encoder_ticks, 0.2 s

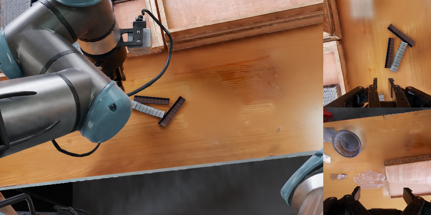R joints 46 -127 112 -96 -70 -41, 374 -361 412, 48 1 -88, -2 100 0, 88. L joints 48 -94 138 -134 -90 -134, 351 170 50, -1 0 -100, -100 -3 1, 26. Camera 7 5 713, 39 10 -91, 4 -100 -9
2571,600,3317,960,1247,1578,88,2589,979,3616,525,1024,524,26

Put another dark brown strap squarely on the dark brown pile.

2571,600,3317,960,1247,1578,88,2457,1038,3582,500,1024,465,26
